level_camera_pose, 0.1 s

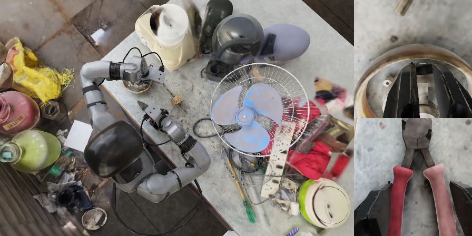R -103 920 144, -45 81 37, 66 2 75, 55. L -134 911 303, 10 99 -4, -27 -1 -96, 16. Camera 938, -1 99 14, 100 1 0
R474730286455581537566502575055 L466728326510599496473499404016

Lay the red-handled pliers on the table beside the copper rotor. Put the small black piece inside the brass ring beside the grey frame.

R474730286456581537565500576041 L467728326511599496474499403000
